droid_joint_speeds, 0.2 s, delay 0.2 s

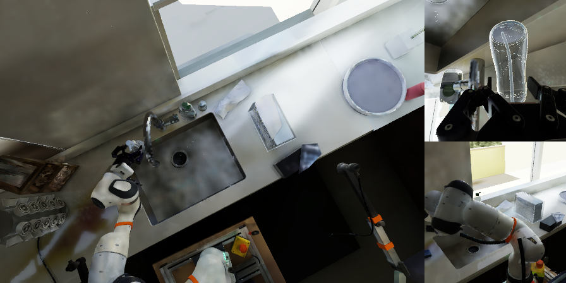R joints -107 -52 118 -116 -22 165 93, 698 99 102, 60 -52 -61, 66 75 1, 66. Camera 384 -181 1332, 13 -6 -99, -44 -90 0

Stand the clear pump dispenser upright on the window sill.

[-0.01, -0.01, 0.01, 0.02, 0.02, -0.01, -0.01, 0.82]
